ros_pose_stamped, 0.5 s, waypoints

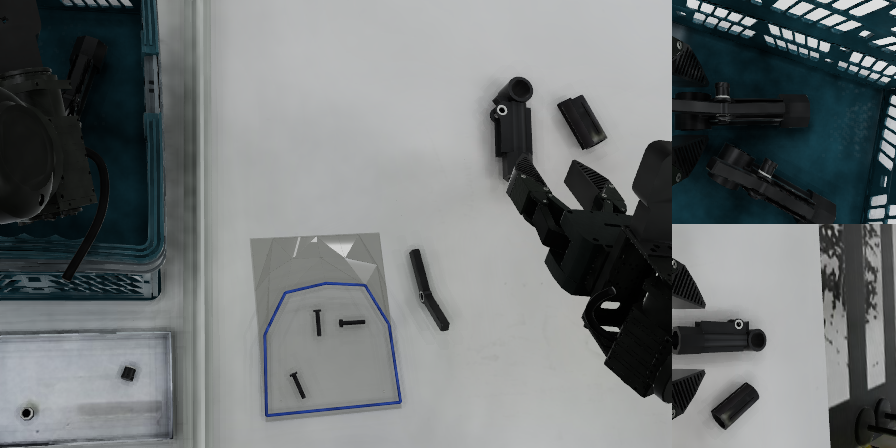R 566 -231 85, 76 -7 -65, -9 -100 0, 50. L 573 276 31, 28 15 -95, 25 -97 -8, 39. Camera 295 193 846, 26 -25 -93, -6 -97 24
right_pose: {position: {x: 0.5655, y: -0.2312, z: 0.0847}, orientation: {x: 0.907, y: -0.042, z: 0.420, w: 0.017}}
right_gripper: {position: 0.0495}
left_pose: {position: {x: 0.5734, y: 0.2759, z: 0.0309}, orientation: {x: -0.980, y: -0.117, z: -0.149, w: 0.060}}
left_gripper: {position: 0.0393}

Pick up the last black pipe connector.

right_pose: {position: {x: 0.5826, y: -0.2340, z: 0.0310}, orientation: {x: 0.873, y: -0.039, z: 0.485, w: 0.019}}
right_gripper: {position: 0.0504}
left_pose: {position: {x: 0.5740, y: 0.2750, z: 0.1500}, orientation: {x: -0.980, y: -0.117, z: -0.149, w: 0.058}}
left_gripper: {position: 0.0409}
